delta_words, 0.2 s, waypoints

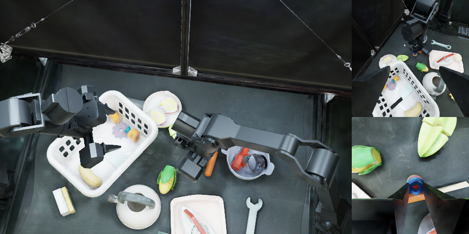R 69 1309 425, -13 99 7, 55 1 84, 21. L -149 1066 410, 74 66 14, 20 -2 -98, 86. Camera 1360, 0 92 38, 100 0 0

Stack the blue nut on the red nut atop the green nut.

R down 3 tipaway 0 close 5 L right 0
